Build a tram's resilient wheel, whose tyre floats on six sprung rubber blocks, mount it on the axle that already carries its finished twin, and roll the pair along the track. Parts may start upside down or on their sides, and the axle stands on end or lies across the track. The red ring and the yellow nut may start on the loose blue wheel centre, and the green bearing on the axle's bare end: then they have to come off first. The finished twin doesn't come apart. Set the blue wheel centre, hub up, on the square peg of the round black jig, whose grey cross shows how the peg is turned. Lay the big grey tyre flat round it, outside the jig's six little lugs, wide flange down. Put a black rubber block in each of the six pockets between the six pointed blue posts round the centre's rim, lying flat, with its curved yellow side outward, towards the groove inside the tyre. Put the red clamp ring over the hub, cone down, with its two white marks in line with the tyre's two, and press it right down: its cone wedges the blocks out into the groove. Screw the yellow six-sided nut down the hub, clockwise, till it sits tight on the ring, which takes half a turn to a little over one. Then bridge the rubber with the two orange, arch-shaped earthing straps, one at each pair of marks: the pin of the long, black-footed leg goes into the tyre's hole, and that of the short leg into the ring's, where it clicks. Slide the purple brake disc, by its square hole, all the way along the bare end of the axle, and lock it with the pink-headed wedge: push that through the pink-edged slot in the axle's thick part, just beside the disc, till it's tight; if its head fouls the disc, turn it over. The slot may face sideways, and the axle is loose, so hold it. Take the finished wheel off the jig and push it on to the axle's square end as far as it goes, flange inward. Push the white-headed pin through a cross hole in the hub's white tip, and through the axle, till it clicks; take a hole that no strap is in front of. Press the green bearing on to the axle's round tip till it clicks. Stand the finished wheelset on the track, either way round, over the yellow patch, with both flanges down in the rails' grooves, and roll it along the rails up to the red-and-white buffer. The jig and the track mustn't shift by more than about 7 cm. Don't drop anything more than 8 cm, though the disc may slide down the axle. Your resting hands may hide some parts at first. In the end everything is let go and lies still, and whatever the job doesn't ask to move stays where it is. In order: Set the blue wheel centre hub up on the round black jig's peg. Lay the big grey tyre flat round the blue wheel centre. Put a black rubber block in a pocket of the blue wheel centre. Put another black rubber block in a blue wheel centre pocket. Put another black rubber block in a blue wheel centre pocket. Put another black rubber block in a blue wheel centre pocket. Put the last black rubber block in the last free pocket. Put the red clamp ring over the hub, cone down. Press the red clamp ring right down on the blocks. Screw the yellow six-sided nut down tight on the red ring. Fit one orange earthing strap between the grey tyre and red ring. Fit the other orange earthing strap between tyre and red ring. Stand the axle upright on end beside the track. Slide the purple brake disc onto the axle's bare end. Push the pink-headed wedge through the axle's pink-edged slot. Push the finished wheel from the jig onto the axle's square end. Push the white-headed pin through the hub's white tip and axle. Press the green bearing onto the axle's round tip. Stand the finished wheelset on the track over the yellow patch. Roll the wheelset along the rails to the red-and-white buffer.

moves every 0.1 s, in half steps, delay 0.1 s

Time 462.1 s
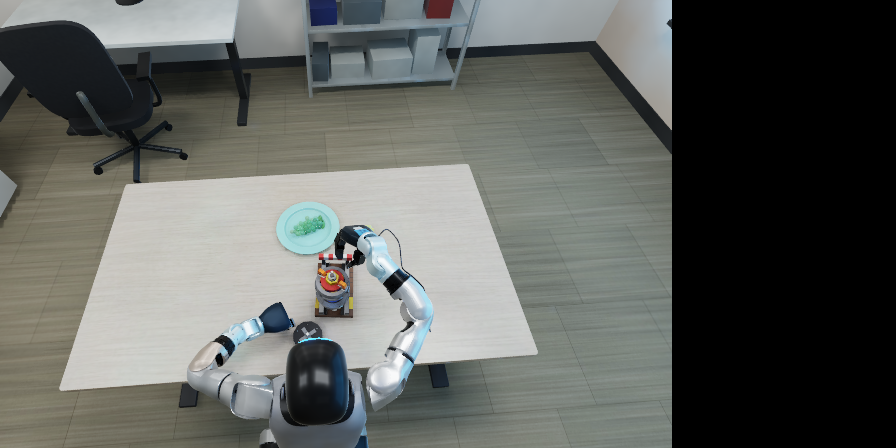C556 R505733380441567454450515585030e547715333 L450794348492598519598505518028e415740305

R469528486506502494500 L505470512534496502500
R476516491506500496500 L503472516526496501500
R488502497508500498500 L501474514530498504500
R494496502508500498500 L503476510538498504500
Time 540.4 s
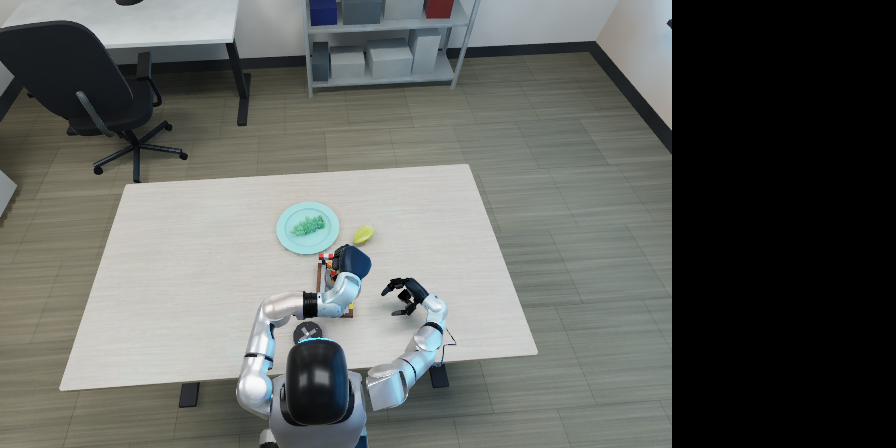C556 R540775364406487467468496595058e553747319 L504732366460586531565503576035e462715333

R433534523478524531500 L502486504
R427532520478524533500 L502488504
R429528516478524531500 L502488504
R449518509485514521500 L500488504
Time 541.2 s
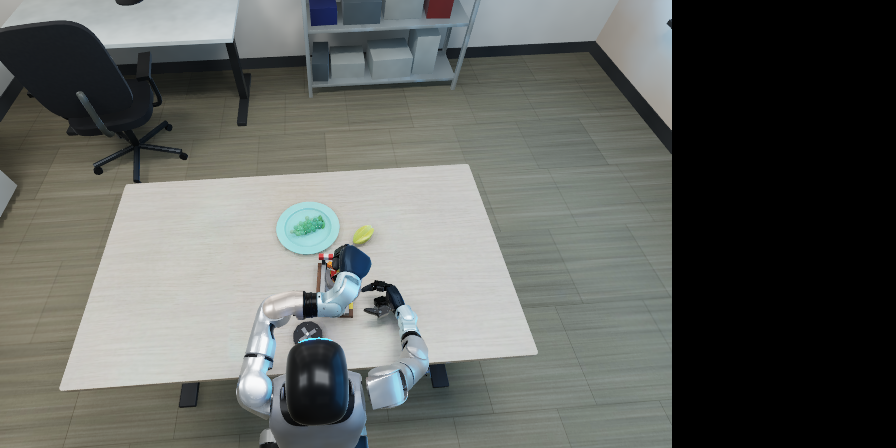C556 R523784370410456500495510599058e549754314 L504732366460587530565503576035e462715333

R468500496496502508500 L502490502
R470496496498500506500 L502490502
R468494494 L500488504
R472496495 L500490504
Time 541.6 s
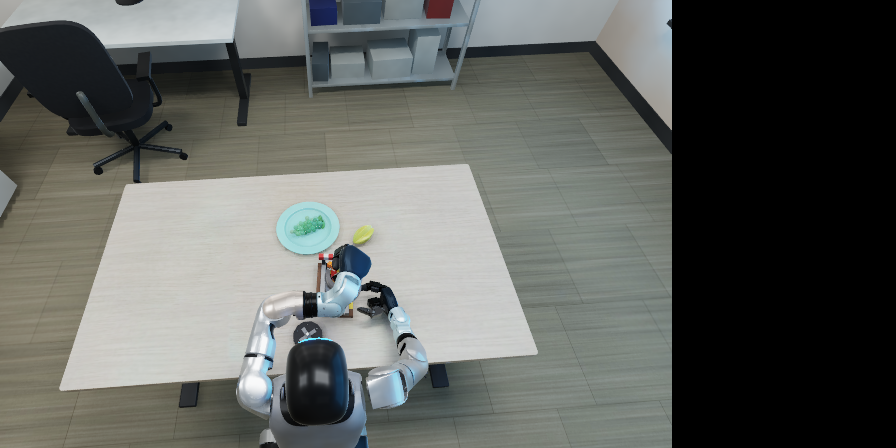C556 R519784370413451505499512599058e549756313 L504732366461587530565503576035e462715333

R472498493496496502500 L500490504
R472498493 L500488504
R472498493 L500490504
R476500493 L500490504
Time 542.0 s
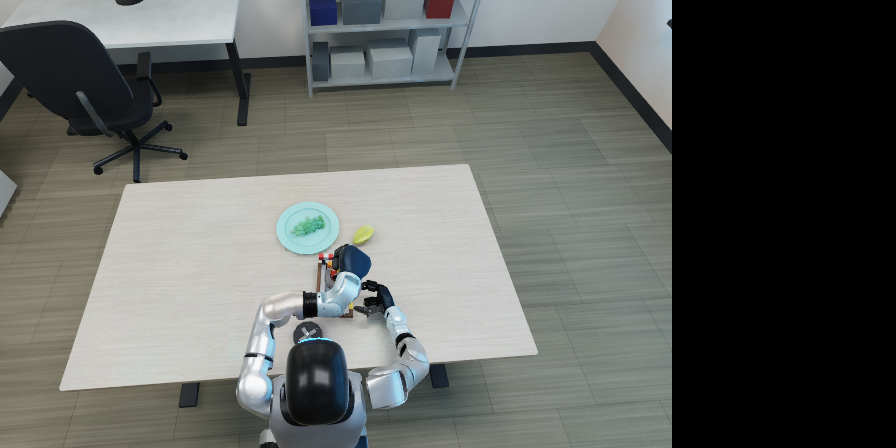C556 R516782371414450507500513599058e549755313 L504732366461587530565503576035e462715333

R482502491 L500490504
R486504491 L500490504
R488504491 L500490504
R488504491 L502490504
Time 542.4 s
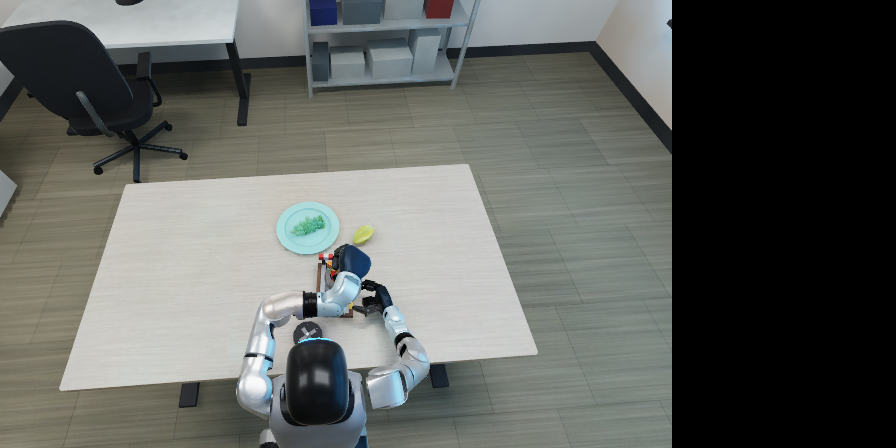C556 R515782371414450507500514599058e550755313 L504732366461587531565503576035e462715333

R488504491 L502492502
R488504491 L500496500
R488504491 L500498500
R488504491
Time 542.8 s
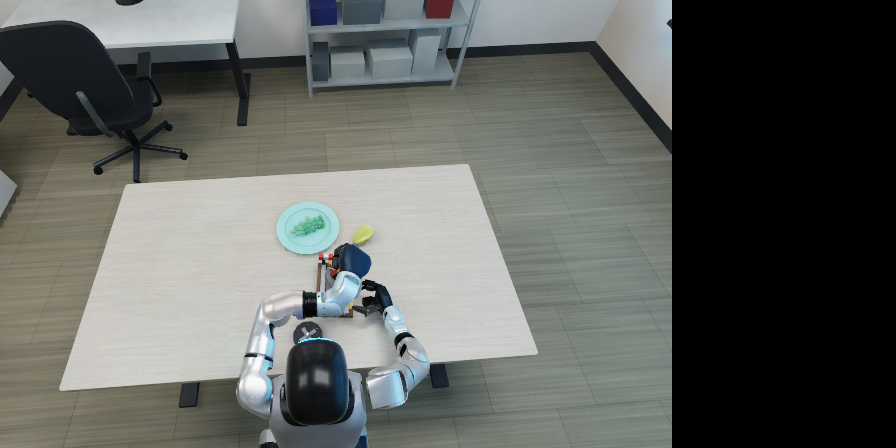C556 R515782371414450507500514599058e550755313 L504731366461587532565501576035e462714333

R490504493
R492504494
R492504494
R492504494
R492504494
R492504494
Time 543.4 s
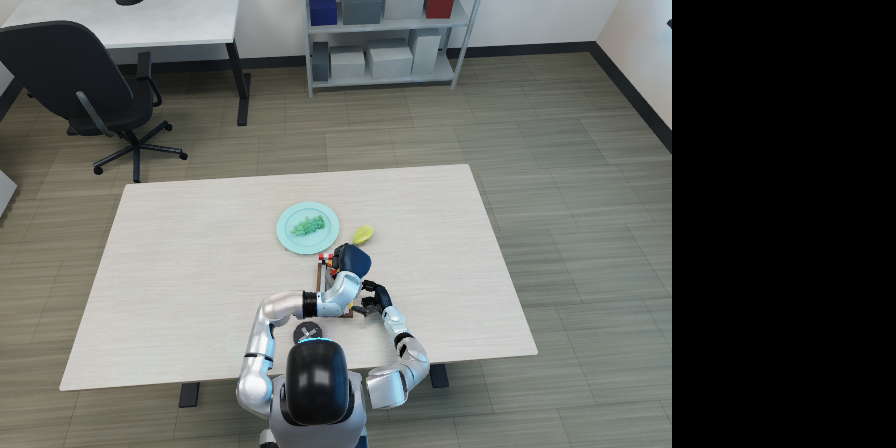C556 R515782371414450506499514599058e550755313 L504731366461587532565501576035e462714333

R494502496
R496502498
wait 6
R498494508502502500500
R497488516504502498500
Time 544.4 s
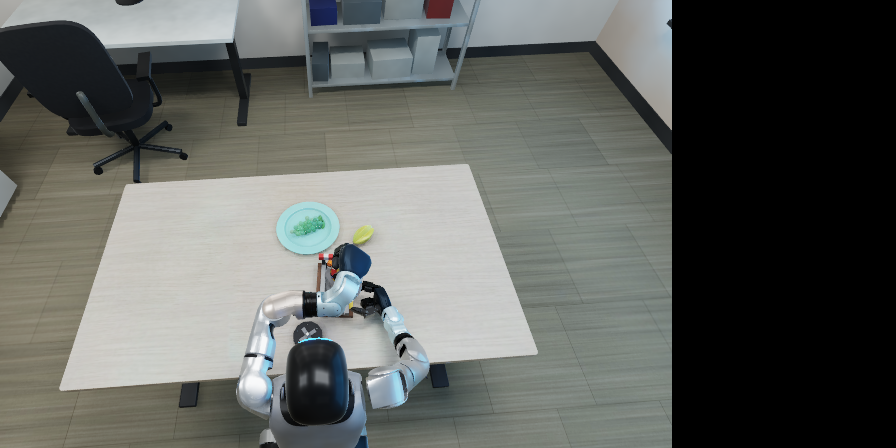C556 R514782370414450505498514599058e549755313 L504731366462587532565501576035e462714333

R499490514
R502494508
R494494504
R486490503
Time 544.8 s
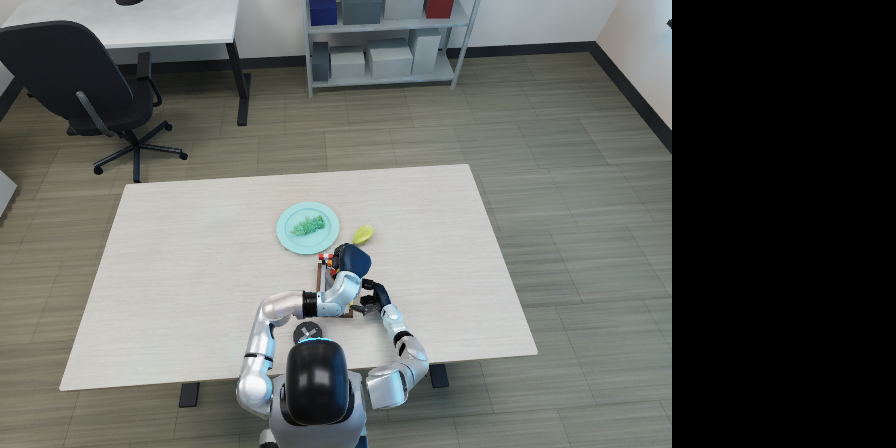C556 R514781371413451505499513599058e549755313 L504731366462587532565501576035e462714333

R480486503
R480486501
R482486501
R482486501
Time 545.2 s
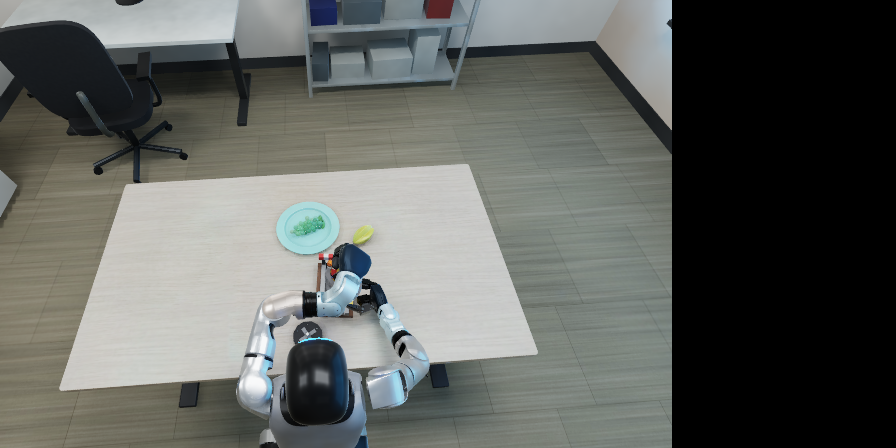C556 R510780372413451506499513599058e549755313 L504731366462587532565501576035e462714333

R486488501
R488488503
R486486503
R486488503
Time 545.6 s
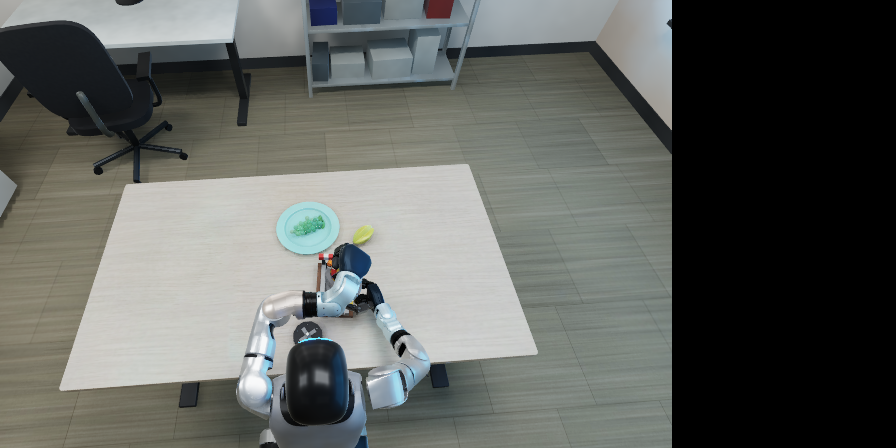C556 R508779372413451506499513599058e550755313 L504731366462587532565501576035e462714333

R492490502
R498492504
R498494502
R500494504
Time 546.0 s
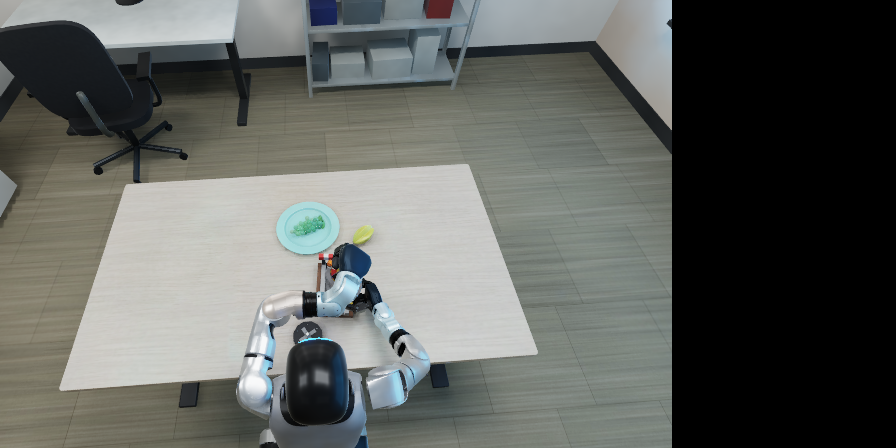C556 R507778372413451506499513599058e550754314 L504731366462587532565501576035e462714333

R500494502
R500494502
R500494502
R502496502
R502496502
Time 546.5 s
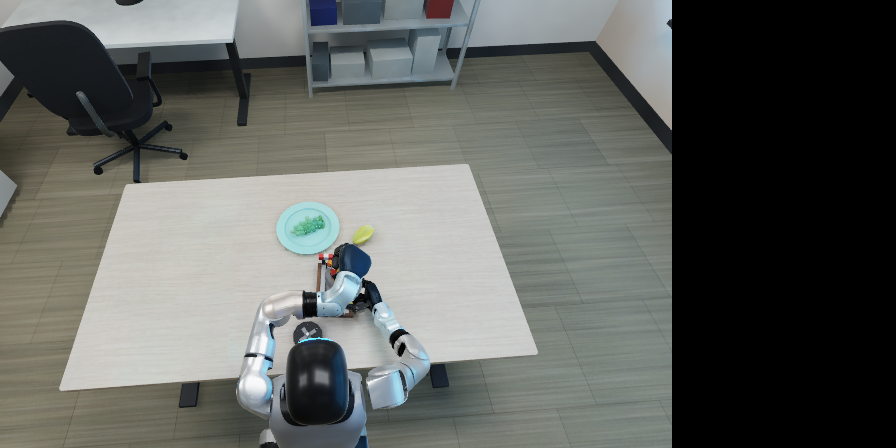C556 R506778372413451505499513599058e550754314 L504731366462587532565501576035e462714333

R502496502
R500496502
R500496502
R500496502
R500496502
R500496502
R500496502
R500496502
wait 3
R502500502500500500460
R502500504500500500460
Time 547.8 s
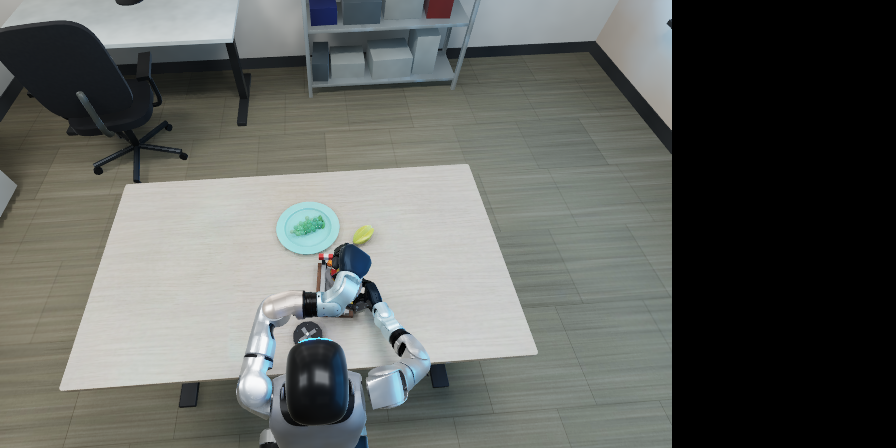C556 R506777372413451505499513599054e550754314 L504731366462587532565501576035e462714333

R502500502500500500469
R502500502500500500484
R502500502500500500489
R502500500500500500489
